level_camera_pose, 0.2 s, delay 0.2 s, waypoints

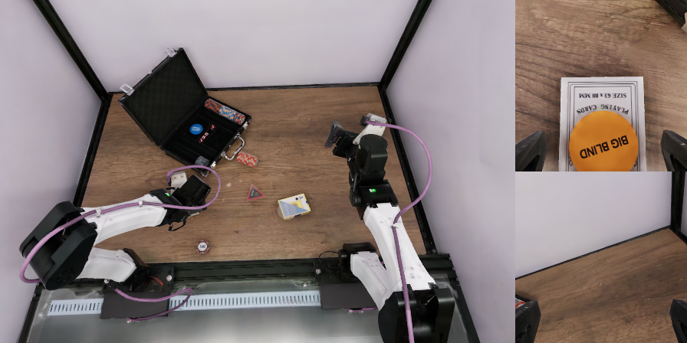R 247 662 502, 3 25 97, 95 29 -10, 89. L -245 885 386, -16 85 51, 96 1 28, 78. Camera 923, -1 87 49, 100 1 0
R562666375503525597595529490089 L439721347484585551596501528078

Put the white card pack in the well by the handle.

R562666376 L439724347488592539596500528078
